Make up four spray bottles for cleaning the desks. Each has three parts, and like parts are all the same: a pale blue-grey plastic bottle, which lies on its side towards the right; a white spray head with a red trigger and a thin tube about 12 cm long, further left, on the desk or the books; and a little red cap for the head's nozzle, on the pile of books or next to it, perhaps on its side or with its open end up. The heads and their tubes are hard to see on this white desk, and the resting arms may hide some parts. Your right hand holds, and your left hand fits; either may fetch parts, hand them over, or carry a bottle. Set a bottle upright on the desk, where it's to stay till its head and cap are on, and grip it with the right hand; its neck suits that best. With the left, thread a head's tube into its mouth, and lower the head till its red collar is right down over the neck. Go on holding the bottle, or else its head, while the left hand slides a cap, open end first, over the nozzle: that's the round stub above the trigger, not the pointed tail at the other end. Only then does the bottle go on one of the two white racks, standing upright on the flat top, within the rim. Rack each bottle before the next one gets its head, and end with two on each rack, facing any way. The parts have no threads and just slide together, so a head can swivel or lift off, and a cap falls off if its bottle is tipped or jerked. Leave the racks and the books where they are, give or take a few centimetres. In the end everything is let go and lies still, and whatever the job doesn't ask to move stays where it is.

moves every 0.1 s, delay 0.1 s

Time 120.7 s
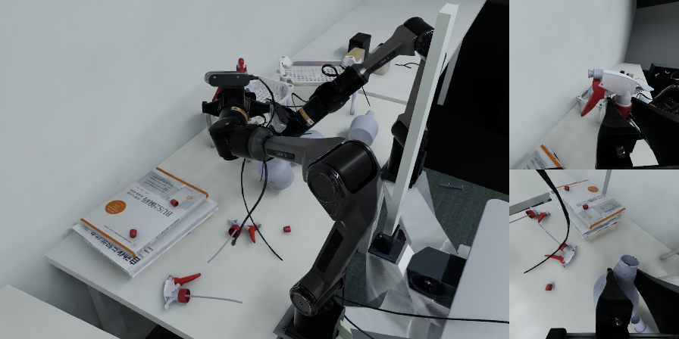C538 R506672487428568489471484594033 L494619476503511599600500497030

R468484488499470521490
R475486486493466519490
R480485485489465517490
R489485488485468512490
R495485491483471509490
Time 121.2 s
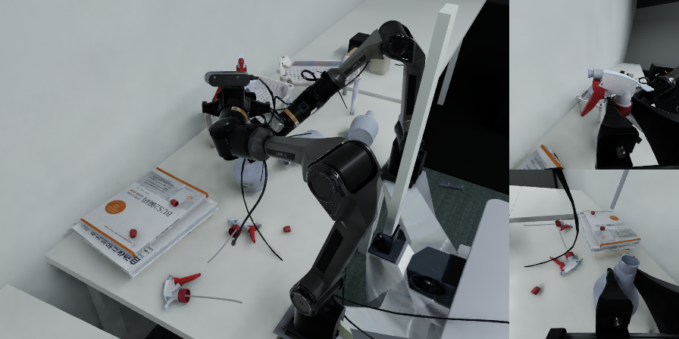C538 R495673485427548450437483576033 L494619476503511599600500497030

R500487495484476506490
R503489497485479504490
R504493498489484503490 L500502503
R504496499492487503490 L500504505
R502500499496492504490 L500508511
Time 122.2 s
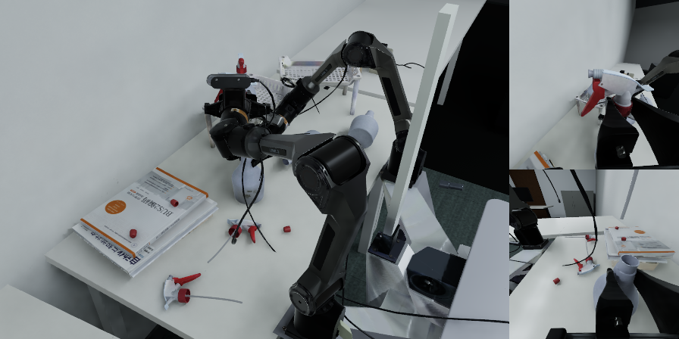C538 R497676485445531422418497557033 L494624482504511599600500496030

R497502500 L498514518
R497503500 L499511513
R497503500 L499507508
R497503500 L499506505
R498503500 L499505504
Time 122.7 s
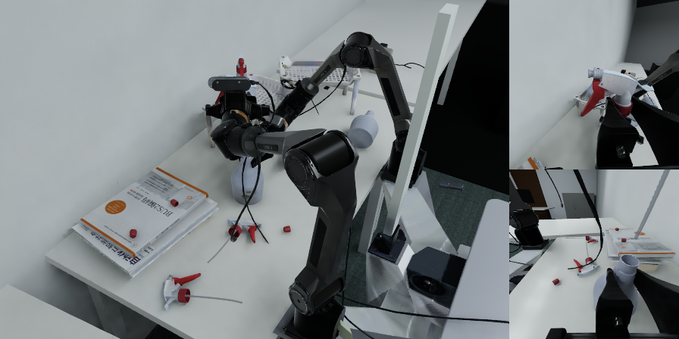C538 R497676484445529422418496557033 L494628487503511599600500497030

R498503501 L499505503
R498503501 L499505503
R498502501 L499505503
R498502501 L499504503
R498502501 L499502502
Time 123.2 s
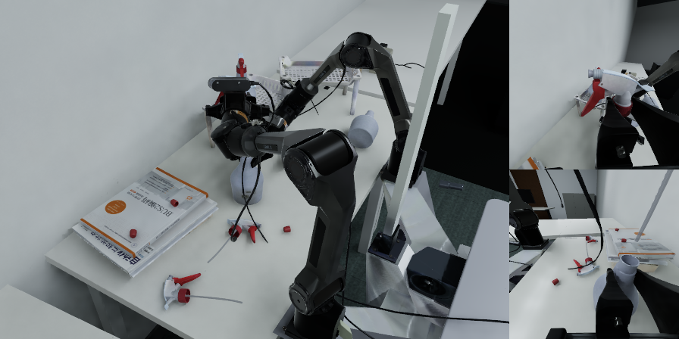C538 R497676484445529422417496556033 L494628487503511599600500497030

R499502501
hold
hold
hold
L500502500500500500508
L500505500
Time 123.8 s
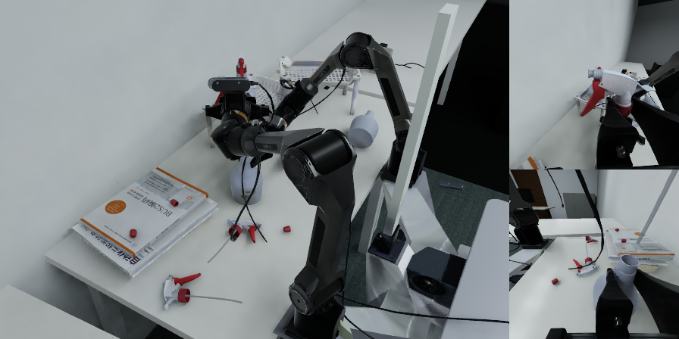C538 R496676484445529422417495556033 L494629488502512599600500498030

L501511500
L501517500
L503525499499500499500
L504528499
L506531498
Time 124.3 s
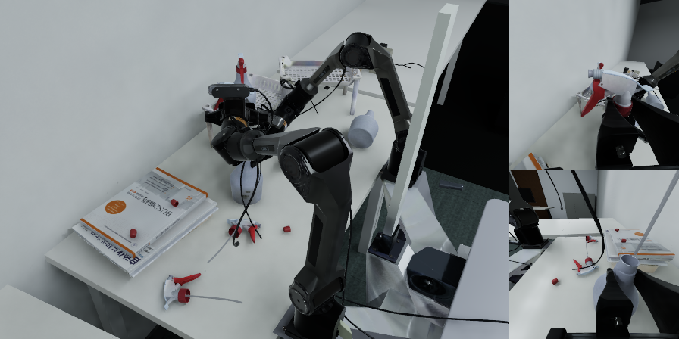C538 R496676484445529422417495556033 L493634488501512599600500499031

L507533498
L507531498
L507537498
L507540498491502498500
L507544497485502497500
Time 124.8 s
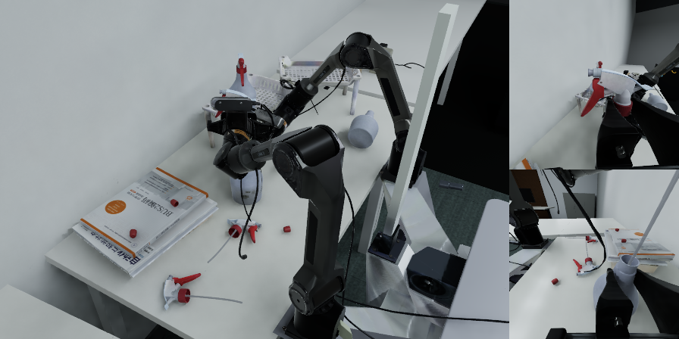C538 R496676484445529422417495556033 L494638488501504600600503499031

L507544496477501496500
L507545495470501496500
L505546494467500496500
L503547492467499497500
L503551491475498494500
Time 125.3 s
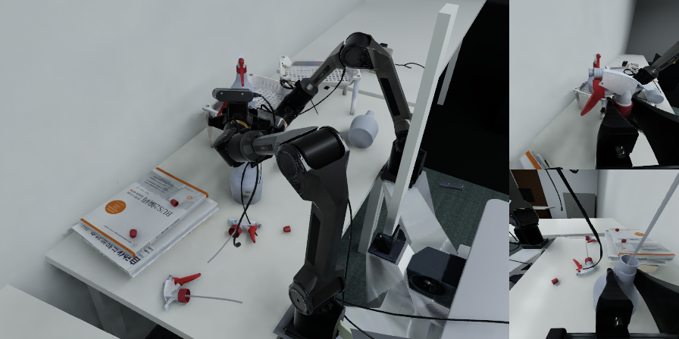C538 R497677484445529422417495556033 L495639489503521598600504496031

L502556490482498492500
L501562489491499489500
L500566490496499487500
L501568489497500486500
L502567490493500488500
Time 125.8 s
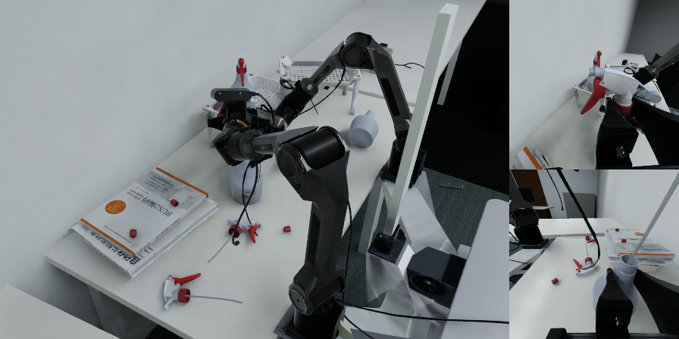C538 R497676484445529422417495556033 L495653488505528596600493497031

L501532493500500493500
L498505497507500496500
L498505497507500495500
L498507496506499495500
L499508496506499495500
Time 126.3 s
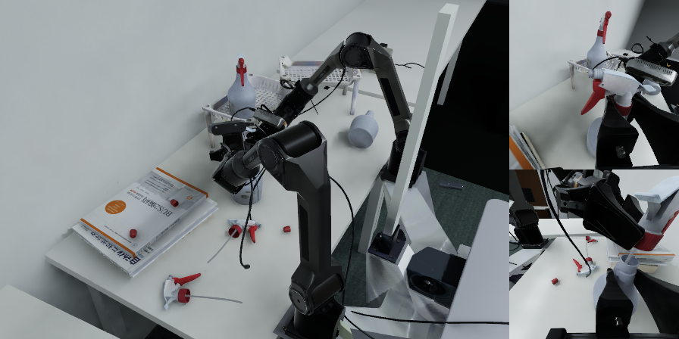C538 R497676484445529422417495556033 L495661487507526596599486497031

L500505496505500497500
L500504496504500496500
L500504496504500496500
L500503496503500497500
L500502496
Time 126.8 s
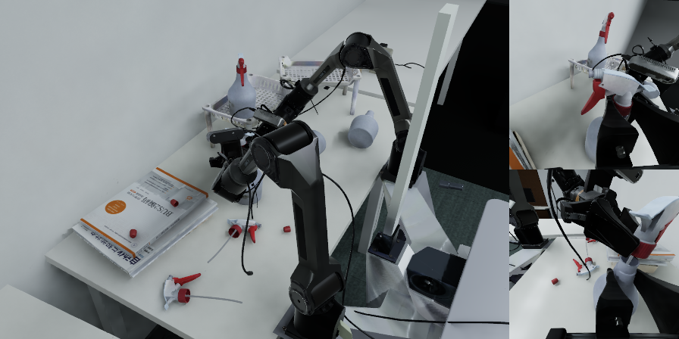C538 R497676484445529422417495556033 L495664487507522597598481497031

L501500497
L501499496
L501500496
L501500496
L501499497
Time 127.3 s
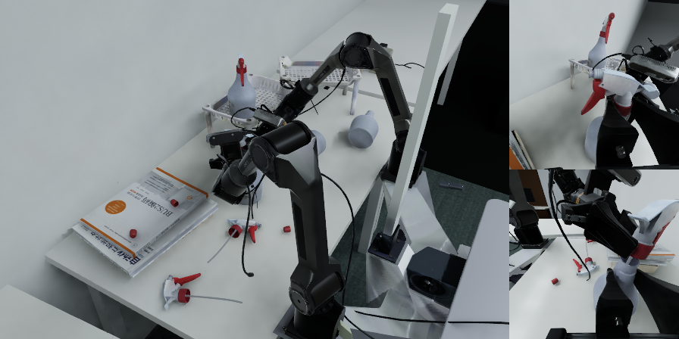C538 R497676484445529422417495556033 L495664486507520598598480497031

hold
hold
hold
hold
L503500501504500500504
L504499501509499499500
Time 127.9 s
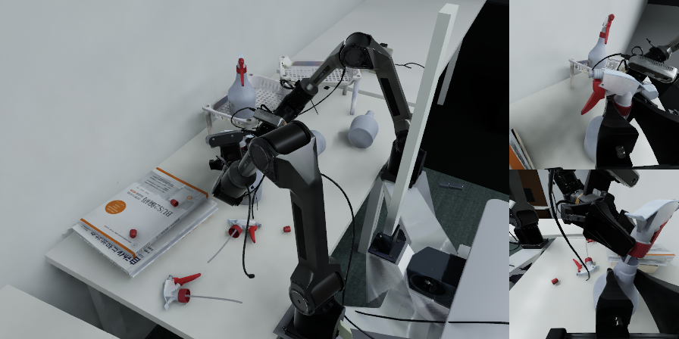C538 R497676484445529422417495556033 L495664486507519598598480497031

L504499502508499499500
L502500502504499500500
L502503502
L503507502
L504508502
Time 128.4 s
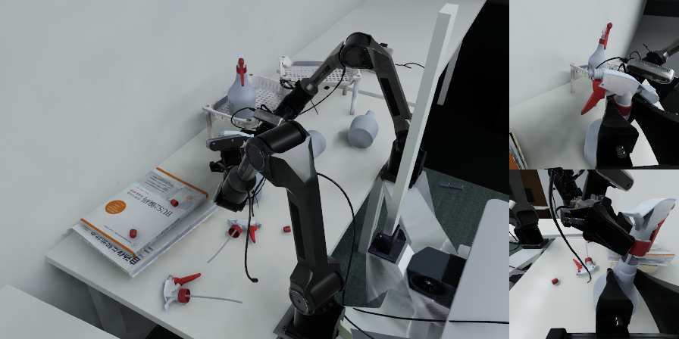C538 R497676484445529422417495556033 L494664486505513599598480498030

L505508502
L506506503
L507505503
L508503503
L508502503
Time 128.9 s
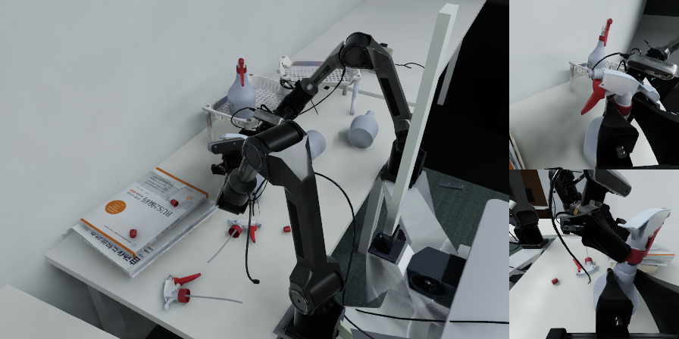C538 R496676484445529422417495556033 L495666486505512599598480498030

L509502503
L509502503
L508503503
L508504502
L507505502
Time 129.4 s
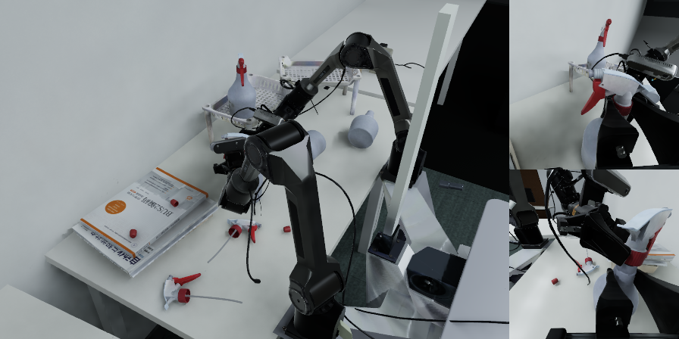C538 R496676484445529422417495556032 L496666487504512599598480498030

L506507501499501502500
L504509501497501506500
L503511501496501509500
L502512501495501508500
L501515501494501509500
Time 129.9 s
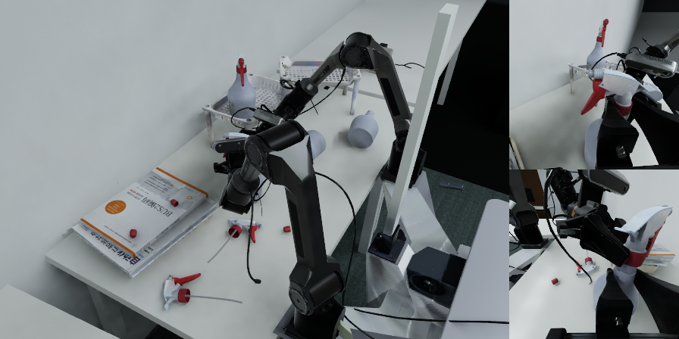C538 R496676484445529422417495556032 L496666487504512599599487498030

L501517500492501510500
L500518500491500511500
L500518500492500508500
L501517500492500505500
L500516500493500503500
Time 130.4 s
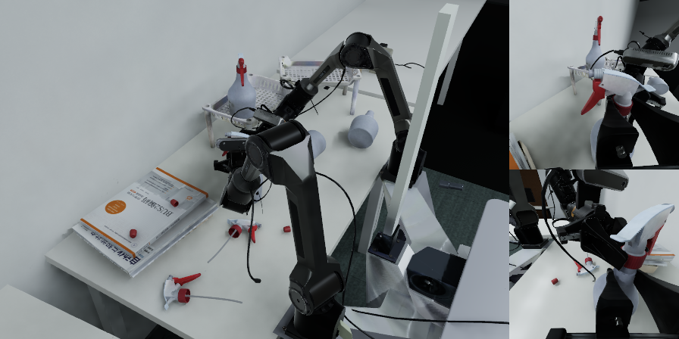C538 R496676484445529422417494556032 L497669487503516599600498497030

L501511500496500501500
L501509500496500501500
L502508500497500500500
L501506500
L500505500
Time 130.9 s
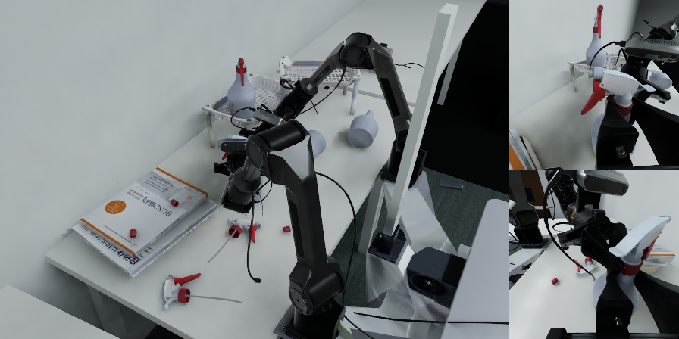C538 R496676484445529422417494556032 L497670487503518598600499497030

L500505500
L500504500
L500504500
L500504500
L500504500
L500504500
L500503500
L500503500
L500502500
L500502500
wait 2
L500502500499500500514
L500501499499500500508
hold
L503499499
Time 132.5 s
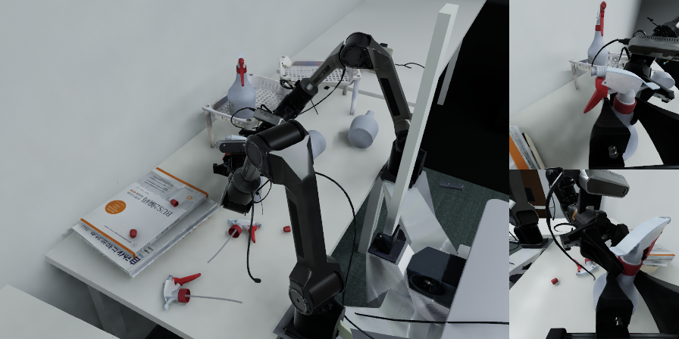C538 R496676484445529422417494556032 L496671487501519598600499499039

L503498499
L503498499
L503497492
L502497485
L500498473500501503500
L499498464499501506500
L489500468494499517500
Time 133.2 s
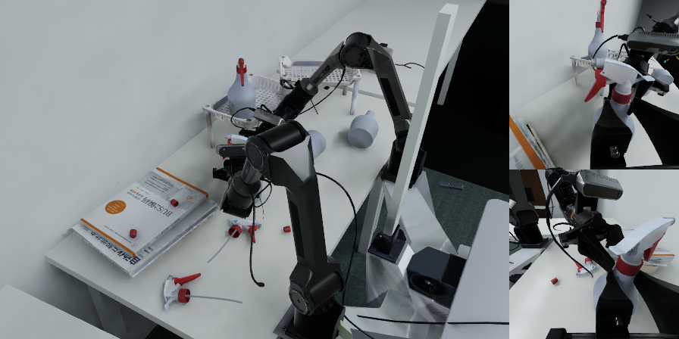C538 R496676484445529422417494556032 L496673482501522597600499499038

L478499477490496527500
L463496485485491531500
L453497488481488531500
L443494490478481524500
L437490491478476518500
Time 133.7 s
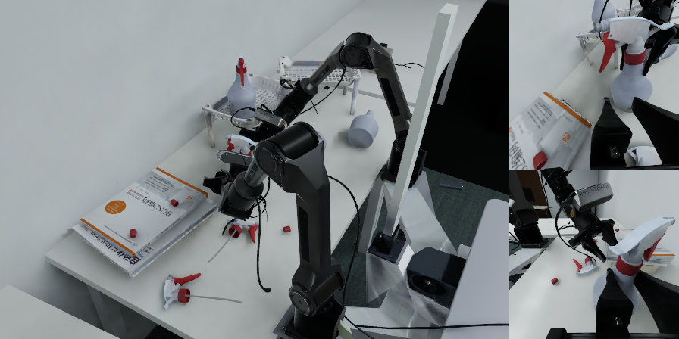C538 R496676484445529422417494556032 L482682470478550584593536502038

L441485491480470506500
L445483490483467498500
L454480489488465489500
L462480488492464483500
L471484488494467477500
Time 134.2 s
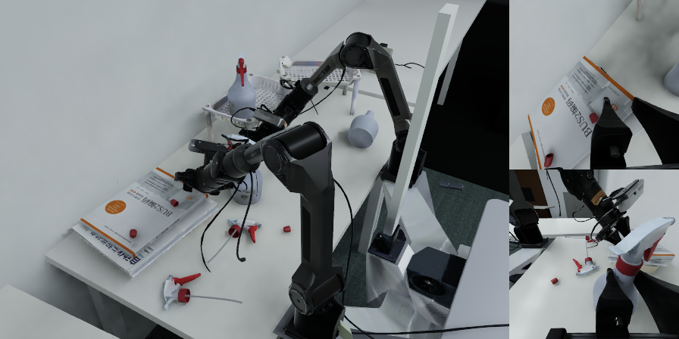C538 R496676484445529422417494556032 L462681464451572550587540527038

L477485488495468474500
L481485487496470473500
L482486485497469472500
L485487486499471473500
L488487488501473475500
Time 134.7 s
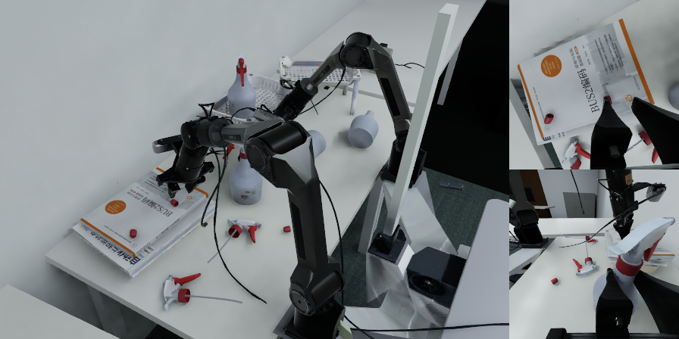C538 R496676484445529422417494556032 L455680457469593518579515559038

L491487493502481485500
L492487498504488493500
L492487503505494500500
L491487506506496502500
L490487506506497503500
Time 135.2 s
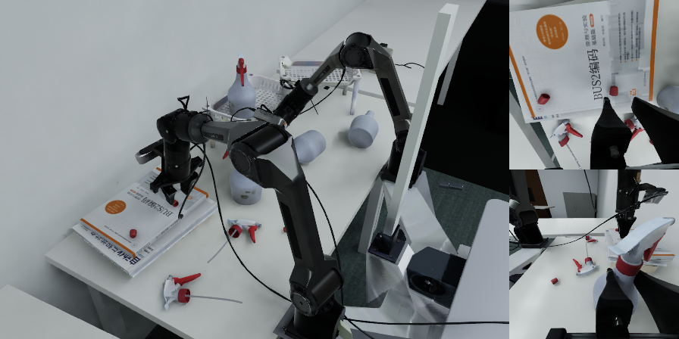C538 R496676484445529422417494556032 L455680453487599510568502573038

L490487505506497504500
L491489504504497504500
L493490504504498503500
L495491504503499503500
L497494502
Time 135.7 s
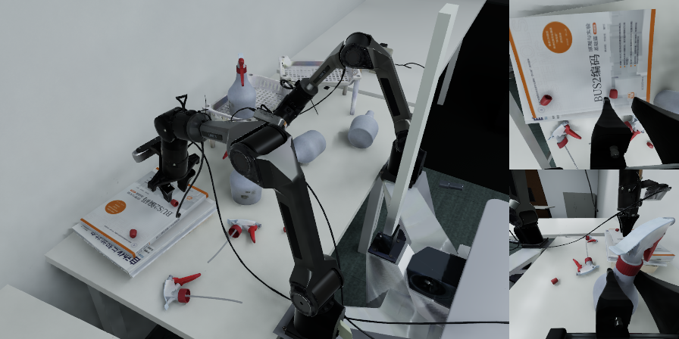C538 R496676484445529422417494556032 L453678454485598513566500575038

L499497501
hold
hold
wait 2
L500507500499500500494
L501514500499500500494
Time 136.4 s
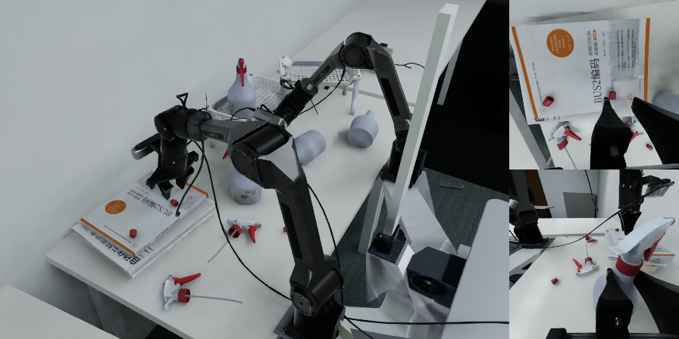C538 R496676484445529422417494556032 L452677455483597514566500575035

L500520501499500499492
L500524500499500499495
L500524500
L500522501
L501519501
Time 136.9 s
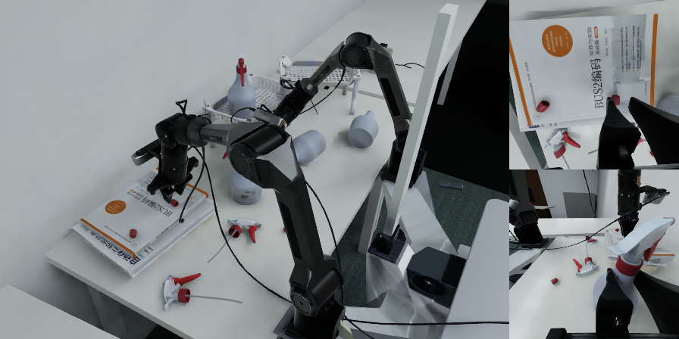C538 R496676484445529422417494556032 L452682455482597515565500576028

L501517501
L501517500
L501517500
L501515500
L502513500
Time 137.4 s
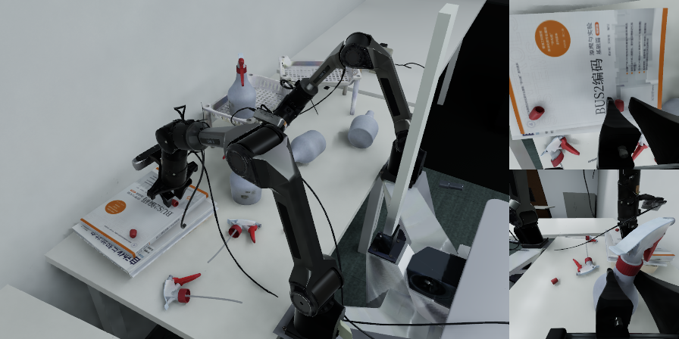C538 R496676484445529422417494556032 L451686456482597515565500576028

L503512500
L503511499
L503510499
L503509499498500498494
L503509499498500498494
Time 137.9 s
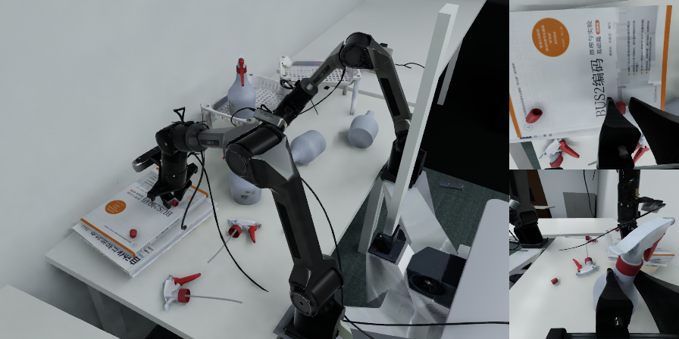C538 R496676484445529422417494556032 L451687456482597515565500576027

L503509499498500498488
L502507499498501499488
L502505499499500499490
L502505499499500499492
L502505499499500499492
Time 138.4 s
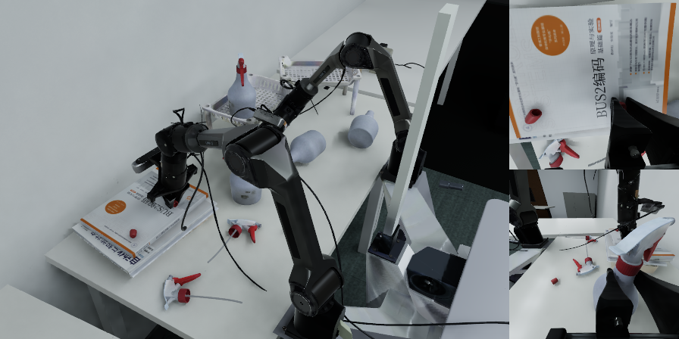C538 R496676484445529422417494556032 L451688456482597515565501576014

L502505499499500499495
L502504499499500499504
L502504499
L502504499
L502504499
L502504499
L501504499
L501504499
L502504499
L501503499
L502496500
L502489501
L508475510501493501500
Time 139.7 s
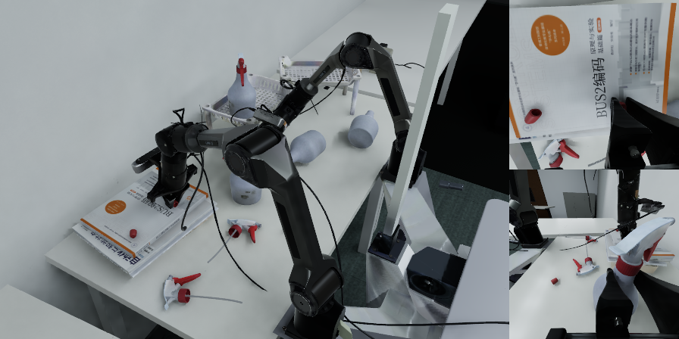C538 R496676484445529422417494556032 L451688456482597515565500576014

L513461520503487504500
L520449535508479510500
L524441544512473514500
L527437550518470517500
L529436550522470517500
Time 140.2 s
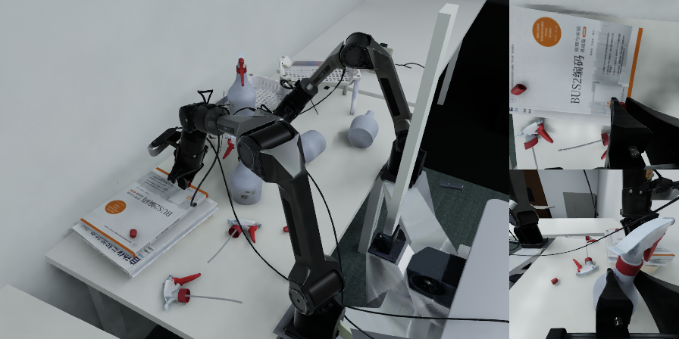C538 R496676484445529422417494556032 L459678467472595513544501590015

L531438548525474518500
L533439546527479519500
L530449534522487518500
L526458524518493516500
L515469512512497511500
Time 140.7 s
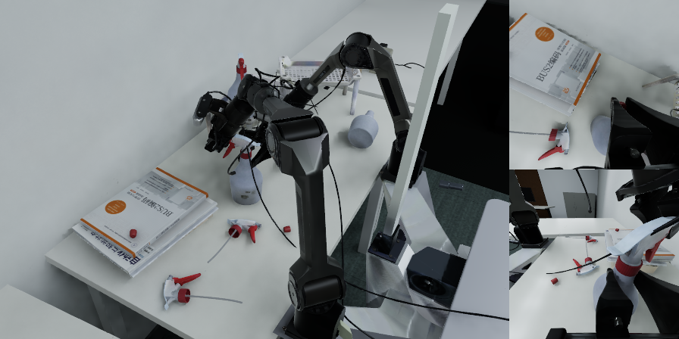C538 R496676484445529422417494556032 L474663486446581523518484597015

L508478504508499507500
L503483501505500504500
L502484500504501502500
L502484500504501502500
L502484500503501502500
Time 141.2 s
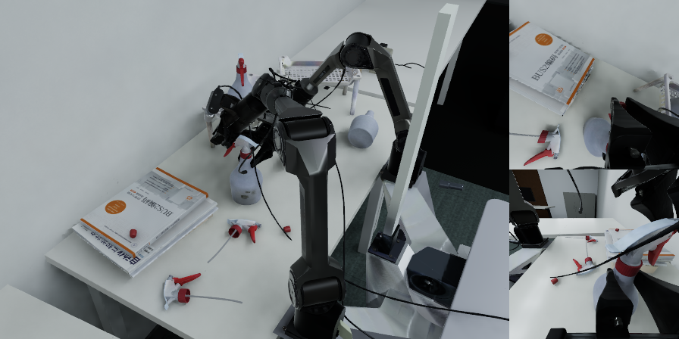C538 R496676484445529422417494556032 L476660488439575526517480596015

L501484500503501502500
L501484500503501501500
L500486500503501501500
L499490500
L499494500
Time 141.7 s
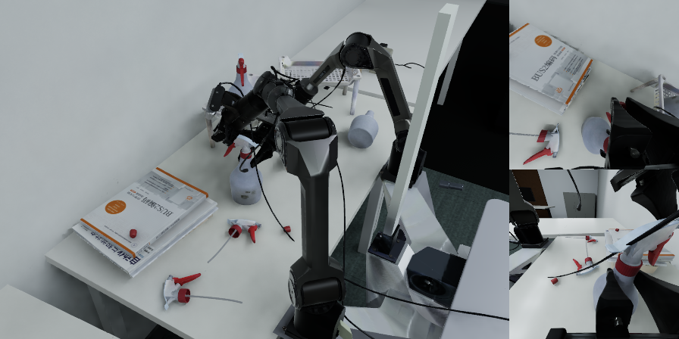C538 R496676484445529422417494556032 L477657488439574529518478596015

L499497501
L499498501
hold
hold
hold
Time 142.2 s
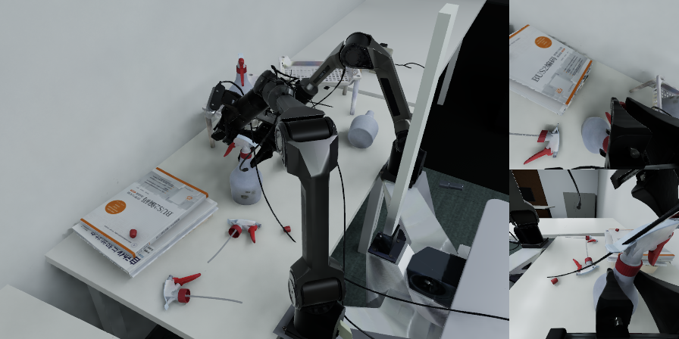C538 R496676484445529422417494556032 L477656488439574529518477596015

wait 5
L501500502499503500500
L501500504499507501500
L503500507499511501500
L504500508499513501500
L503503504498510500500
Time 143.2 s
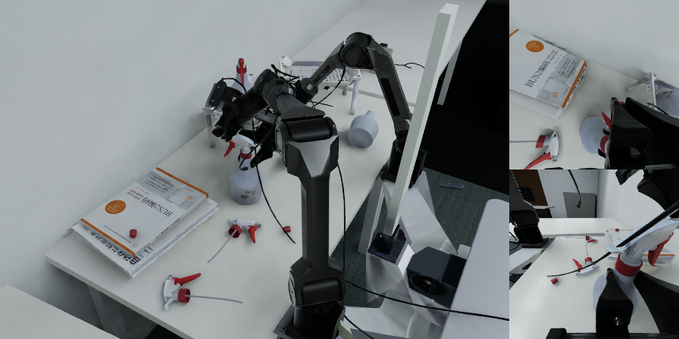C538 R496676484445529422417494556032 L478655491441573535527477593015

L504504500498506500500
L505505498498503499500
L504505497
L503505498
L502505498
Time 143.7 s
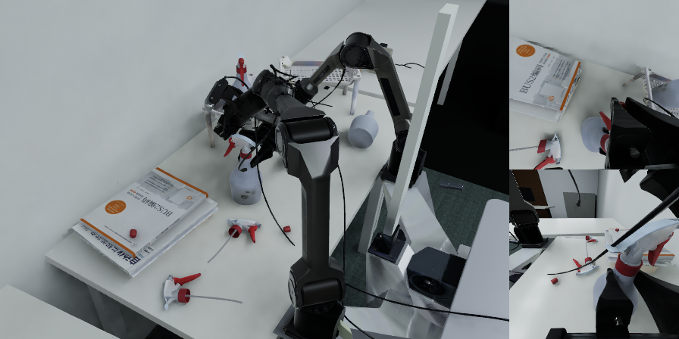C538 R496676484445529422417494556032 L479655492443573539535478591015

L502505497
L502505497
L501505498
L501504498
L501503499
L500502499
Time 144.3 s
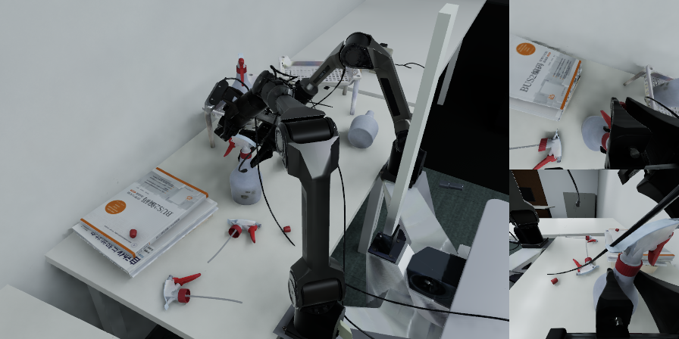C538 R496676484445529422417494556032 L479656491444574538534479592015

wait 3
L501500500
L501500499501500501500
hold
L500499500
L501498500
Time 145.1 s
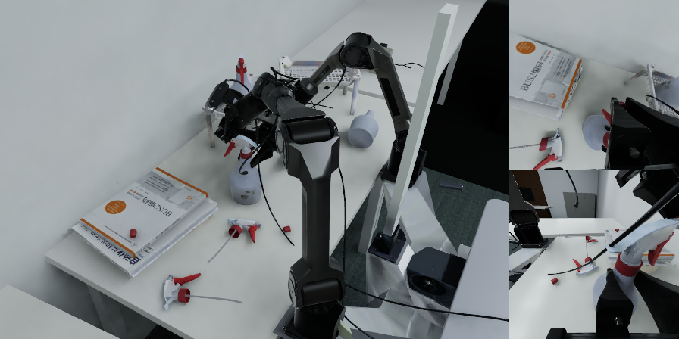C538 R496676484445529422417494556032 L479657491444574538535479591015

L503498499
L506499499
L507500498
L507501498
L506501498
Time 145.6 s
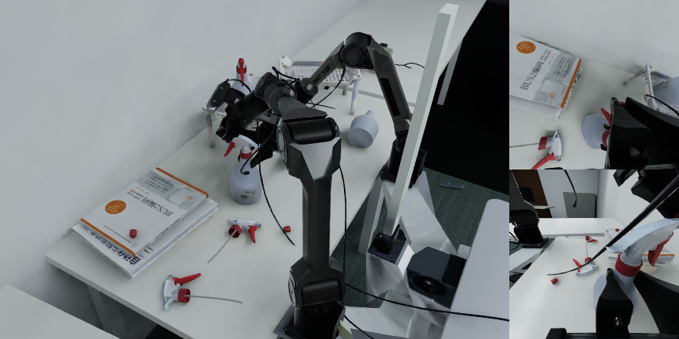C538 R496676484445529422417494556032 L480656490444573539534478591015

L505503498499500498500
L504504498498500496500
L504505498497500493500
L503506498496500490500
L502506498495499487500
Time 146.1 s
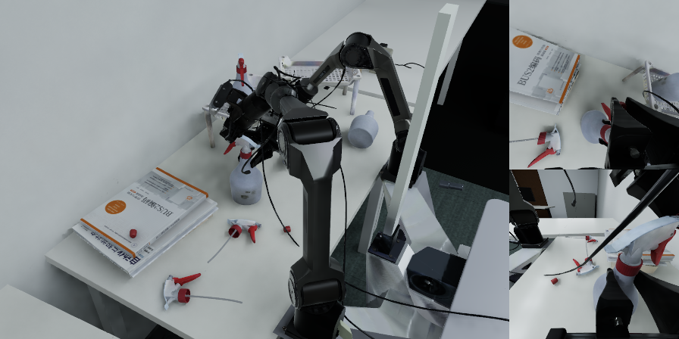C538 R496676484445529422417494556032 L483656491448576539534476591015

L501508497494499484500
L503509497493499482500
L505508497493500481500
L507507497493500483500
L508507496494501485500
